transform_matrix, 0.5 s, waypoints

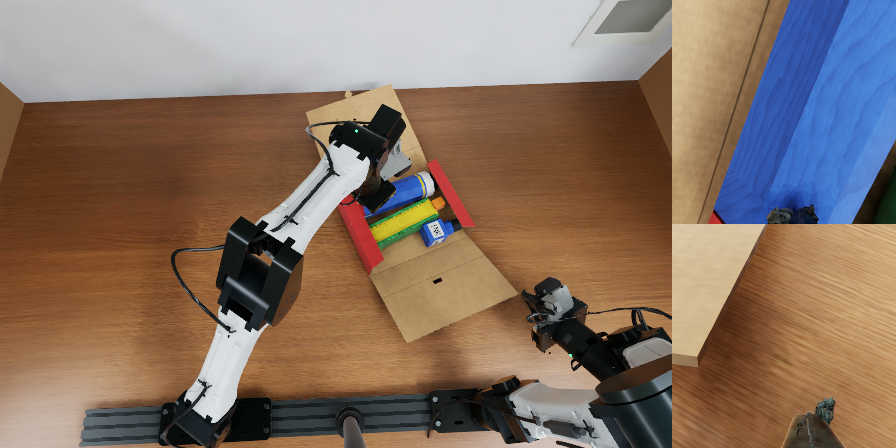R 195 -357 43, 76 37 -53, 46 -89 5, 0. L 416 -60 70, 11 -15 -98, -78 -63 1, 0. Camera 68 20 797, 37 -1 -93, -4 -100 -1
right matrix: 0.455 0.462 0.761 0.195 0.286 -0.885 0.366 -0.357 0.843 0.051 -0.535 0.043; gripper: 0.000
left matrix: 0.617 -0.778 0.115 0.416 -0.763 -0.628 -0.154 -0.060 0.192 0.007 -0.981 0.070; gripper: 0.000

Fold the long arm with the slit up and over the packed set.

right matrix: 0.466 0.465 0.753 0.200 0.251 -0.885 0.391 -0.309 0.848 0.006 -0.529 0.061
left matrix: 0.620 -0.779 0.091 0.412 -0.769 -0.627 -0.128 -0.056 0.157 0.009 -0.988 0.052
